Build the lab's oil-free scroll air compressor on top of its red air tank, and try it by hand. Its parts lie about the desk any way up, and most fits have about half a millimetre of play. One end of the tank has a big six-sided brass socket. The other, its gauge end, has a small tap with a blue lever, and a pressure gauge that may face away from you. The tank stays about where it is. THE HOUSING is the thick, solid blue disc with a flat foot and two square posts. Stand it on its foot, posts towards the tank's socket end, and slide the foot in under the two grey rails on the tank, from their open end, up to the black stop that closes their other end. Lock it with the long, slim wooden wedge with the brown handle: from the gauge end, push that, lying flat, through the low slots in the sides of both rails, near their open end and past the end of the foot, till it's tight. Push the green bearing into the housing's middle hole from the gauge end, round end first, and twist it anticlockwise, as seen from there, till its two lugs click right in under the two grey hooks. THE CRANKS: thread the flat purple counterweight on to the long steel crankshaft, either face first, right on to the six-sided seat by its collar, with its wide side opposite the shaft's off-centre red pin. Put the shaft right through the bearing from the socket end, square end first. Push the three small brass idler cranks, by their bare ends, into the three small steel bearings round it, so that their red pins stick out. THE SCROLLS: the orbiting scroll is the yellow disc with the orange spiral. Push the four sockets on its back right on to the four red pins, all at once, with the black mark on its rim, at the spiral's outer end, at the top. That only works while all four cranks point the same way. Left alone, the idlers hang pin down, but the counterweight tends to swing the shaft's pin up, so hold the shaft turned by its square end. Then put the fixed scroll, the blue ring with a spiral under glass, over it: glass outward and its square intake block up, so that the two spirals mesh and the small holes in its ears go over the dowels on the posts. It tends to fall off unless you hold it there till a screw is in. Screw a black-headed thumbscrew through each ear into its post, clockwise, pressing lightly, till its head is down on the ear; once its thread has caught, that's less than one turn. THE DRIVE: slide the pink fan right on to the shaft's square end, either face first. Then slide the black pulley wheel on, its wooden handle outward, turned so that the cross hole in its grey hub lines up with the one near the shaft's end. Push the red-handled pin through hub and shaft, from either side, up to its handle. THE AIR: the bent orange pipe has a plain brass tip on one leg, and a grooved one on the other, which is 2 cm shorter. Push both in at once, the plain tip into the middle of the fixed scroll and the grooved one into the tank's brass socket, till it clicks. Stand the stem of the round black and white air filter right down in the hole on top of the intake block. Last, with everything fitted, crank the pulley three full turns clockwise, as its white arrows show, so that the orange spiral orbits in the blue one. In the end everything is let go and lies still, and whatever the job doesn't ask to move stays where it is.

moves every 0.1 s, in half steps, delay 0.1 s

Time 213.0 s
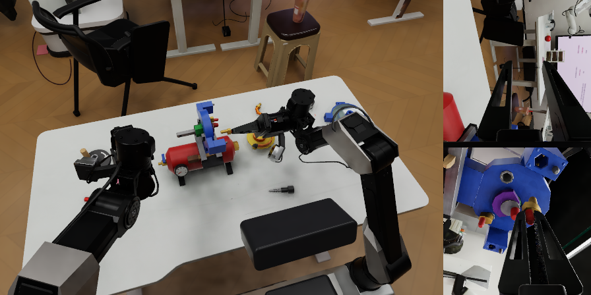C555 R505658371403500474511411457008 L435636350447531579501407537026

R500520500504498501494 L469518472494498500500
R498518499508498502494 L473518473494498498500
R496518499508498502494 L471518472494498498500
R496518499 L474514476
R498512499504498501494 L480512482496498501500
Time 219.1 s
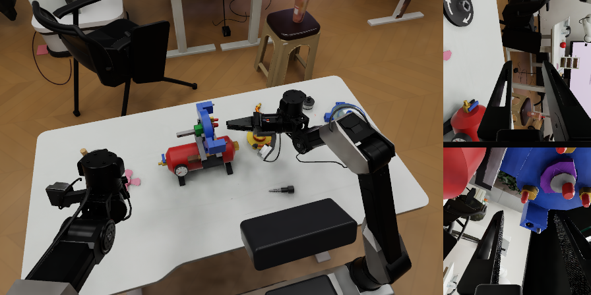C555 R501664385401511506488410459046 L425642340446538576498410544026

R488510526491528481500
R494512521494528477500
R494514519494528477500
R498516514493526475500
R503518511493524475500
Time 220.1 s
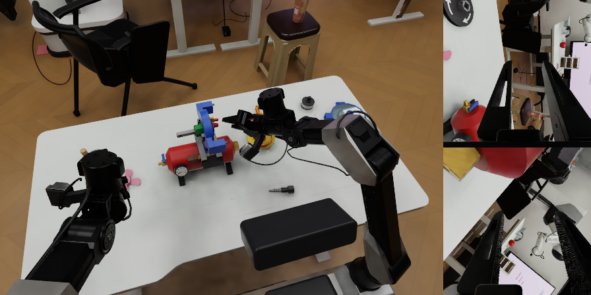C555 R504675394429554546435426486046 L425642340446538576498410544026

R526516495499518468500
R530516490499516468500
R533514489499516468500
R536514486501516467500
R536510486502514465500
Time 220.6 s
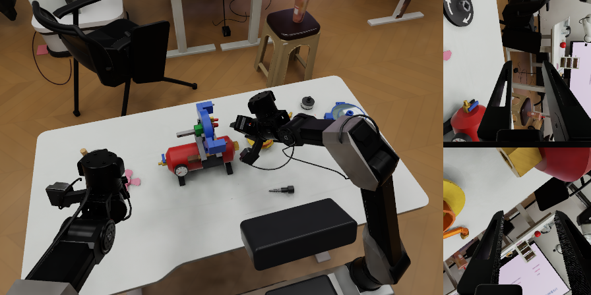C555 R511680393452569555417445497046 L425642340446538576498410544026

R538508484502514465500
R540506485501512467500
R543506482502510465500
R545502482503510463500
R542500483503510463500
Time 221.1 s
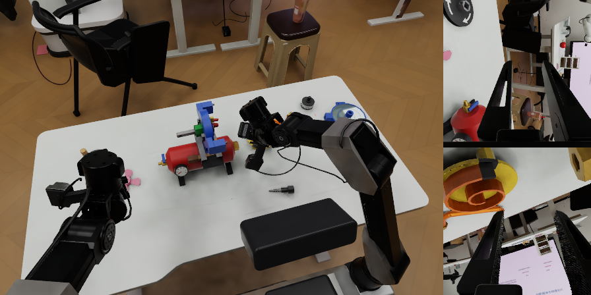C555 R523682390486578561403476508046 L425642340446538576498410544026

R539498487503508468500
R526502491500504479500
R523506494499502481500
R525508499502504480500
R521508498501502484500
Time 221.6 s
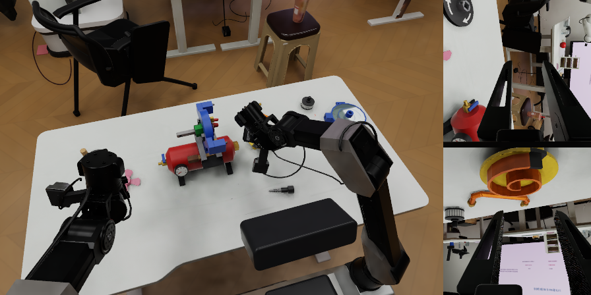C555 R531682388505577564401496513046 L425642340446538576498410544026

R510512501498500491500
R505512506
R506516508
R505514510
R507514511
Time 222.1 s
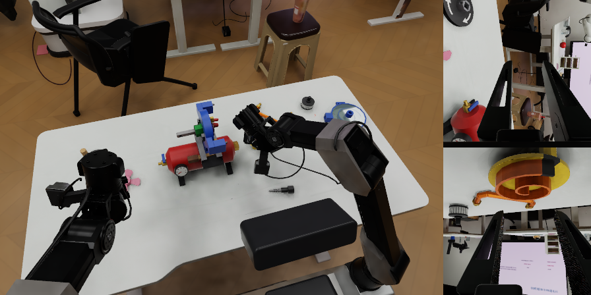C555 R531684389507576564401500512046 L425642340446538576498410544026

R507514511
R507512506
R506508502
R504504499
R504502499
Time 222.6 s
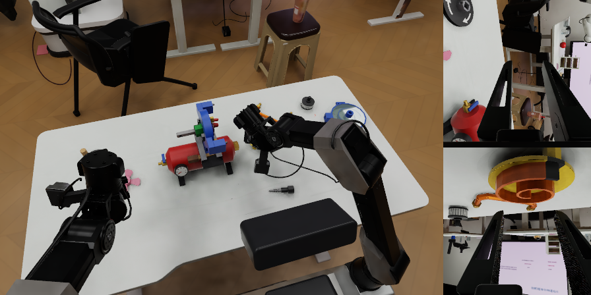C555 R532685390508576564401500512046 L425642340446538576498410544027

R504502499
R504502499
hold
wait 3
R500502500501500498540
R500500500500500500540
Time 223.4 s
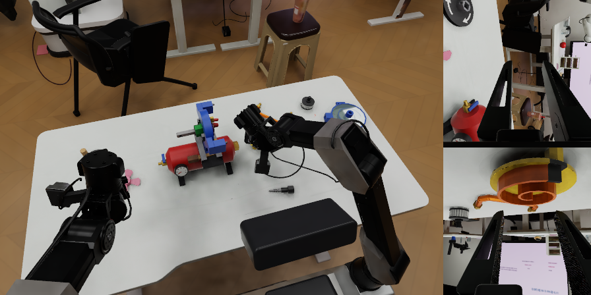C555 R532686390508577564401500512052 L425642340446538576498410544027

R500500500500500500527
R500500500500500500508
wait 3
R501506504
R501512511
R503522520
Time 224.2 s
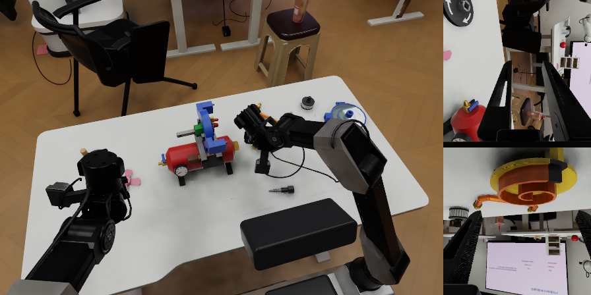C555 R532686391508577564401500512086 L425642340446538576498410544027

R502528521501498498500
R503528520
R502522515
R500516513
R502512509
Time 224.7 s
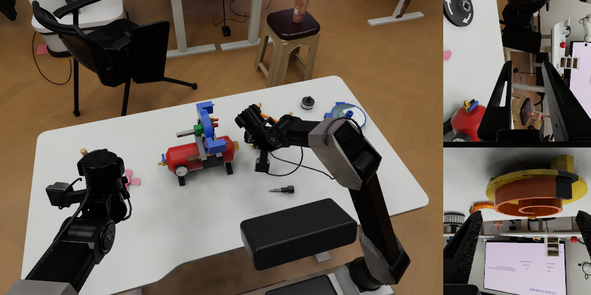C555 R533691395508576564401501511086 L425642340446538576498410544027

R502512509
R502514509
R501514511
R500512508
R498508506
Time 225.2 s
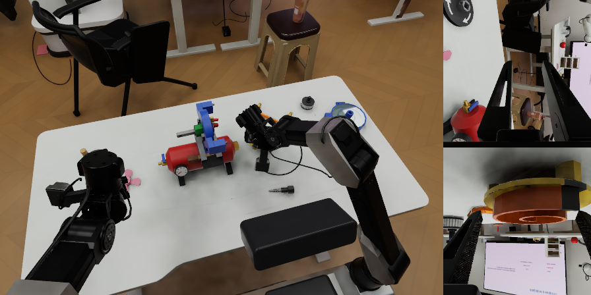C555 R533694397509576564401502512086 L425642340446538576498410544027

R499504504
R499500502
hold
hold
hold
R498500501500498500460
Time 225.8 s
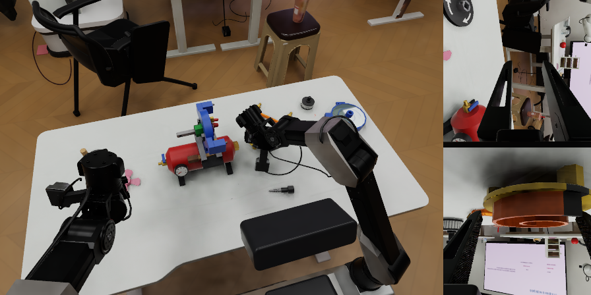C555 R533694397508576564401501511086 L425642340446538576498410544027

R498500499500498500460
R500500500500500500460
R500500500500500500460
R500500500500500500460
R500500500500500500460
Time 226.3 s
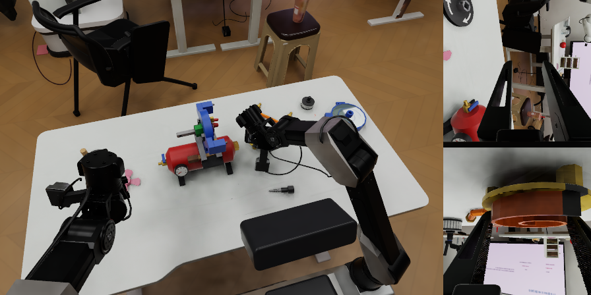C555 R533694397508576564401501511065 L425642340446538576498410544027

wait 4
R500486500 L504502507502504499500
R500474500 L508502515503508497500
R498458499498502506490 L515502527507512492500
R494442500498504512490 L520506537505516489500
R488448498495508524490 L525506549508522486500
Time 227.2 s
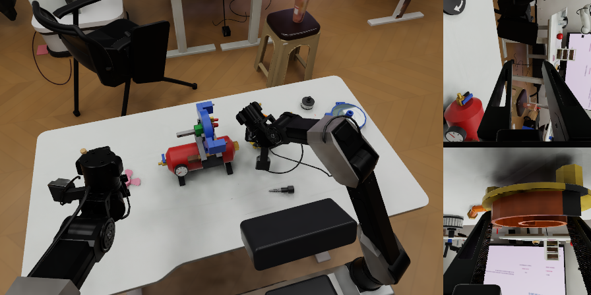C555 R533689397507578562401500512065 L429643344455538581497409541027

R480464496490510533490 L529504557511526484500
R481480494488510534490 L530502559513526485500
R483482495486512533490 L531504557511528483500
R483482493484512533490 L532504555511528483500
R483480495486512531490 L528502552513528485500
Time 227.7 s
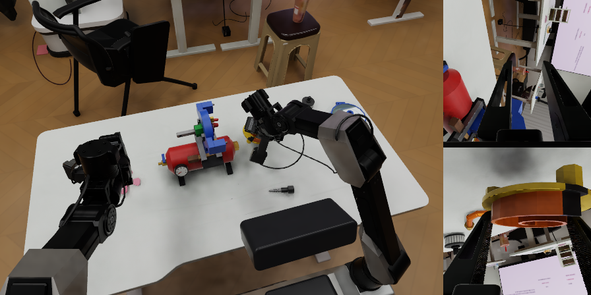C555 R528685395489585551406474523065 L438643358483533593492406533027

R483482493485512531490 L529500548514530488500
R482482490483512530490 L529502544512530487500
R482480490483512530490 L526502539512530487500
R482478490483512530490 L525502537512530489500
R482478490483512530490 L524504532513530491500
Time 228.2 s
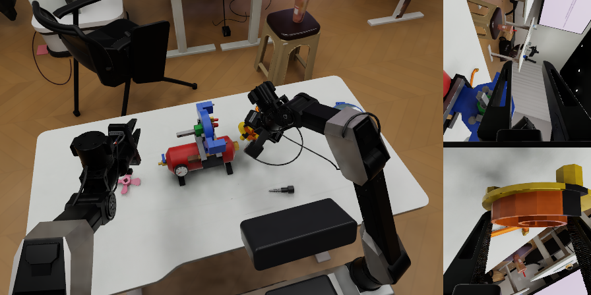C555 R523683392472587541418457537065 L446642367511524596490404525027

R482476490481514530490 L523504528513532491500
R483474489479512529490 L520506523511532491500
R484472489479512527490 L517508520512530493500
R484472489479512527490 L517510513512532495500
R484470489479512527490 L516514509512534495500
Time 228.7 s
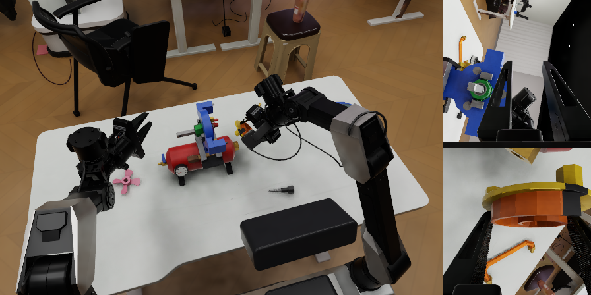C555 R518678388453584527437447557065 L453643372543511589489402517027

R485468487477512527490 L511516505512532495500
R485468487476510526490 L510520501511532497500
R485466487476510526490 L509524497511532499500
R487466488476510526490 L507526492512532502500
R488464486474510524490 L506530487512532503500
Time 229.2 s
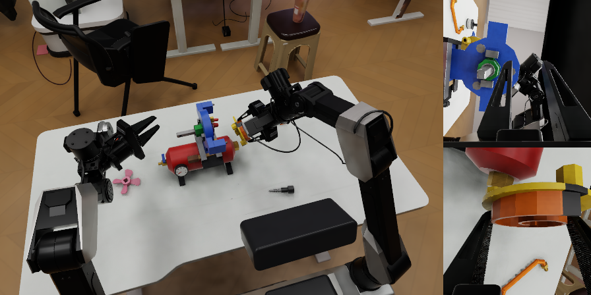C555 R514671384436576514456450574065 L457647370569501573491401509027

R488462486474508524490 L505534485512532503500
R486460485474508524490 L503538482511532505500
R486462485472508523490 L501542482511532505500
R490472491483504514490 L499526489507518504500
R488476492489502509490 L504522495505512504500
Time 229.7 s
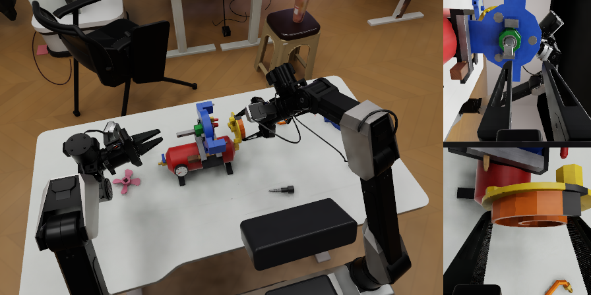C555 R511664381424565502470461587065 L458655366585498552496400503027

R482478490487502509490 L509516492505514504500
R480480490489502509490 L509516492505514504500
R481492492494500505490 L511514499501508502500
R479496492 L513506504
R479498492 L517500507
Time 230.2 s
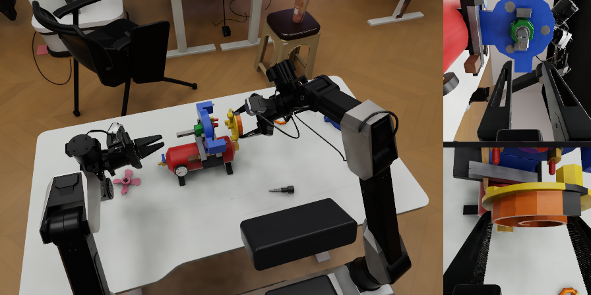C555 R509661380421562500473466590065 L459657365589499546499400500027

R479498492 L519500506
R481496494 L517500505
R481496494 L515500505
R487498496 L510500503
R492498498 L506500502
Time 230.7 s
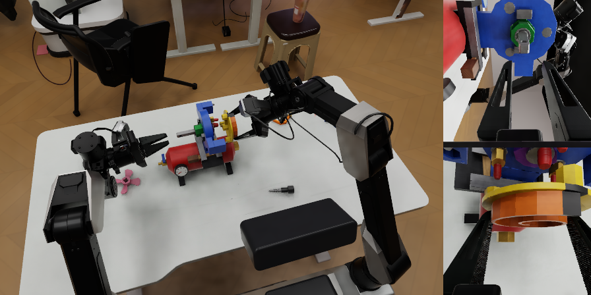C555 R505661378421561499473467590065 L462657366589499545499400500027

R494496498
R496498499
R496498499
R496498499 L504502499
R496498499
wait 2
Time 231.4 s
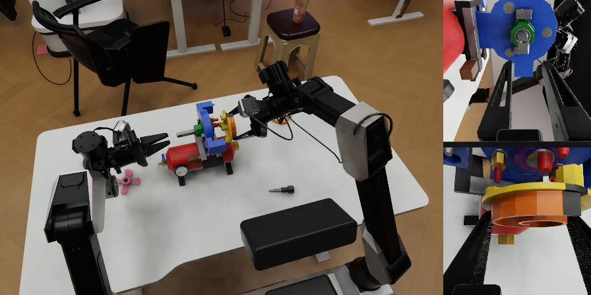C555 R505660378421561499473466590065 L463657366589499545499400500027

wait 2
L513500506
L521500513
L528502512
L522500511501502498500
L517500507
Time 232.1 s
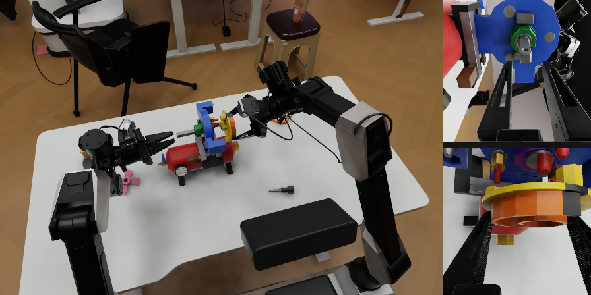C555 R504660378421561499473466590065 L466657368589499545499400500027

L511500505
L511500505
L512498508
L514500508
L511500505
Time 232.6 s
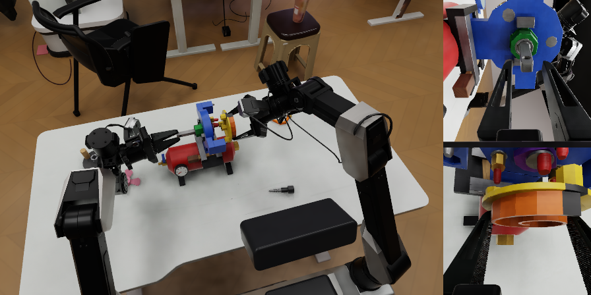C555 R504660378421561499473466590065 L470657370589498545498400499027

L506500502
hold
hold
hold
L500500500500500500473
L500500500500500500473
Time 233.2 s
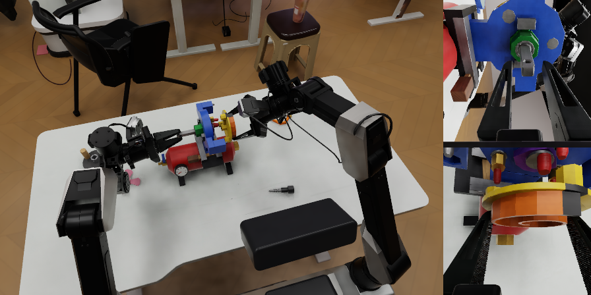C555 R504660378421561499473466590065 L471658370589498545498400500014

L500500500500500500486
L500500500500500500490
L500500500502500501490
L500500500500500500490
hold
hold
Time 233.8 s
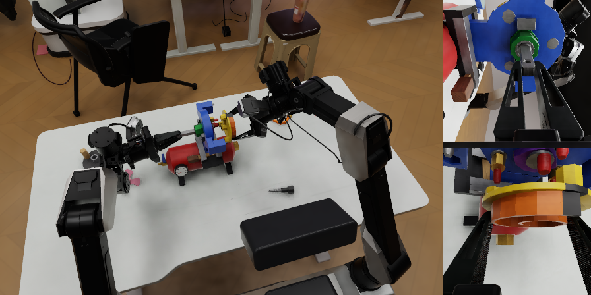C555 R504660378421561499473466590065 L471658370589498545498400499011

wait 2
L498500499
hold
L498500499540500520490
L498500499582498541490
L498500501591498546490
L498504501589498545490
L498506501589496545490
L498506501589496545490
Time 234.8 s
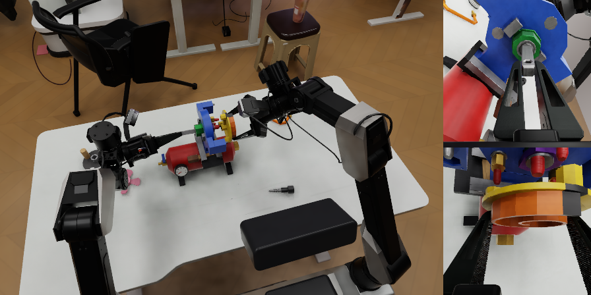C555 R504660378421561499473466590065 L471657370590497543530433432011

L496506501591496546490
L496506501591496546490
L498506501591494546490
L498506501591494546490
L498504501591496546490
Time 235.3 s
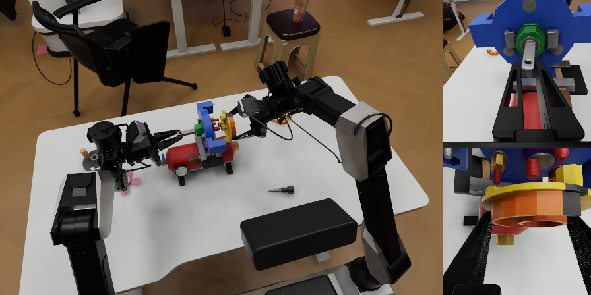C555 R504660378421561499473466590065 L471657370591498542542524412012

L498504501591496544490
L496504501593496544490
L496504501595494547490
L498504501593496546490
L498504501593496544490
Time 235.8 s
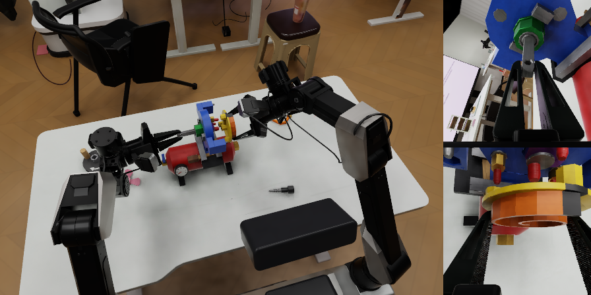C555 R504660378421561499473466590065 L471657370590499543516594469012

L498502501553498524490
L498504501515498506490
hold
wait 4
L496502501
L494500498
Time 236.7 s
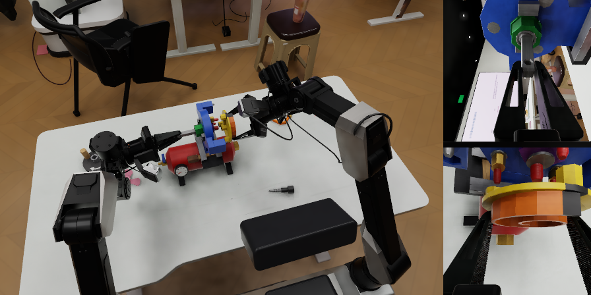C555 R504660378421561499473466590065 L471657370590498543501600501011

L490500497
L488500497
L500500500
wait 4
R494500498
R490502499
R490502497
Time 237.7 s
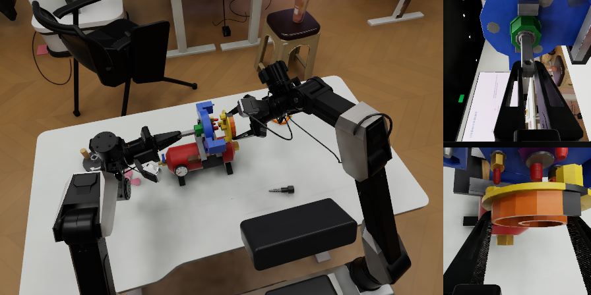C555 R504660378421561499473466590065 L470658370590498543501600501011

R496502499
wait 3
R498500499
R494500498
R492500498
R492500498
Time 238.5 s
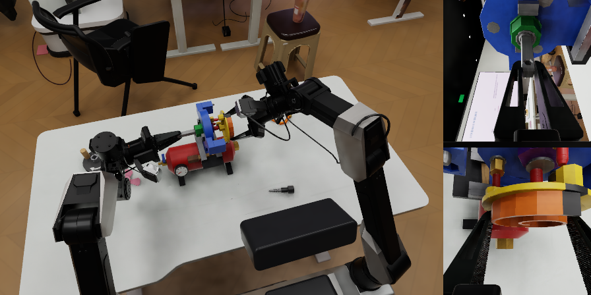C555 R502661378421561499473466590065 L470658370590498543501600501011

R490500497
R485500494
R481500492
R478500489
R500500500500500500490
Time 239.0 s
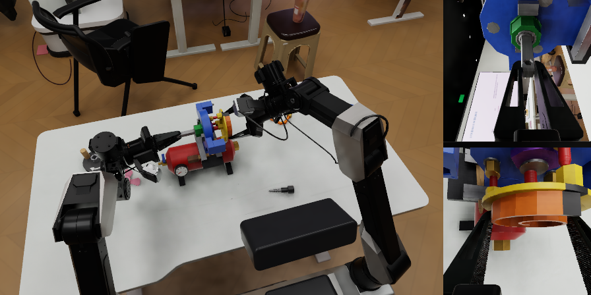C555 R502660379421562501475466591065 L470658370590498543501600501011

R500500500
hold
hold
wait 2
R502500499
R506500500
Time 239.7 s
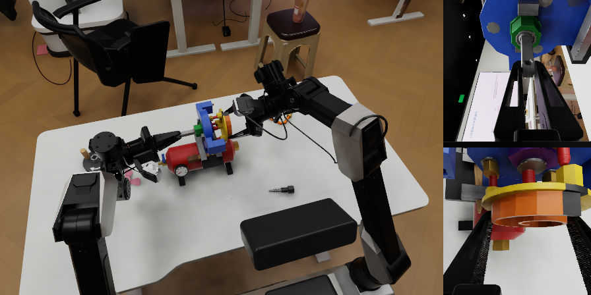C555 R502660379421562501475466590065 L470658370590498543501600501011

R506502502
R504504501
R504502501
R503502503
R503500503
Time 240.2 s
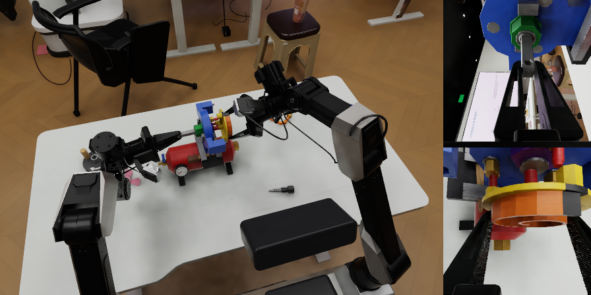C555 R502661379421561501474466590065 L470658370590498543501600501011

hold
hold
hold
hold
hold
